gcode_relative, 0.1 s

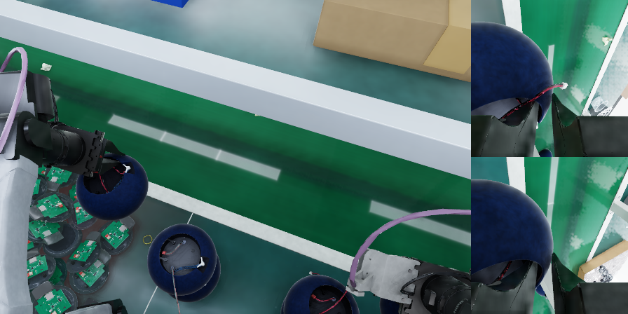R 270 -283 263, 48 7 -88, 87 8 48, 15. L 279 323 269, 48 6 -87, 87 5 48, 14. Camera 60 -17 809, 48 19 -85, 37 -93 0

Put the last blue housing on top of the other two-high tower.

T1 G91 G1 X-3.4 Y6.1 Z6.1 A0.0 B0.3 C0.4 S0.0
T2 G91 G1 X-3.0 Y-8.0 Z6.1 A0.0 B-0.2 C-0.9 S0.0
